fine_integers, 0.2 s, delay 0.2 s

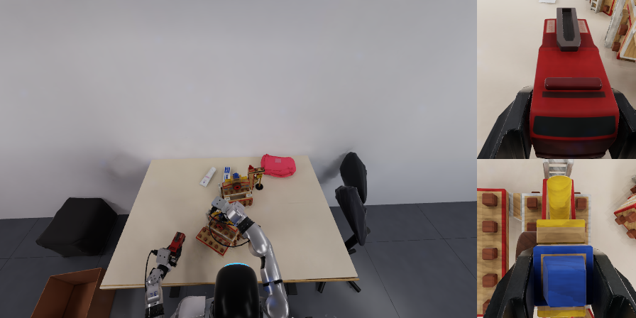R 366 73 167, 24 44 -86, 88 -48 0, 31. L 253 289 73, 93 -22 -28, -23 -97 1, 42. Camera -61 -8 1004, 70 1 -72, 2 -100 1
36577,7329,16666,-24074,-14267,-6524,3124,25284,28927,7301,23931,-2667,17838,4216

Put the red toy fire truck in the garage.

36426,7583,16789,-23928,-14273,-6537,0,19877,25029,6001,23190,-4376,17318,0
